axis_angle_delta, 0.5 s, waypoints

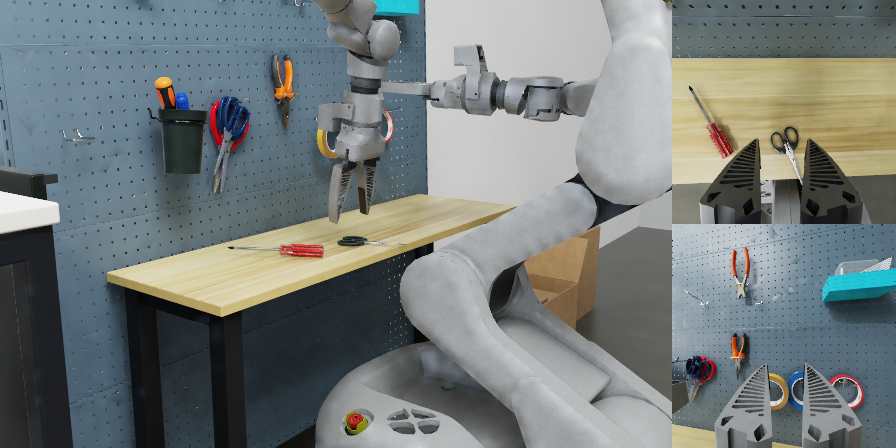R 484 -131 301, 99 15 6, 15 -99 0, 62. L 425 87 64, 17 -4 -98, -3 -100 3, 82. Camera -427 1167 339, 62 -75 -21, -77 -63 -1

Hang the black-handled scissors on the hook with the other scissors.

right position: 0.0 0.0 0.0; gripper: 6.4
left position: 0.3 -0.5 -1.0; rotation: 0.97 0.00 0.24 1.6; gripper: 8.2
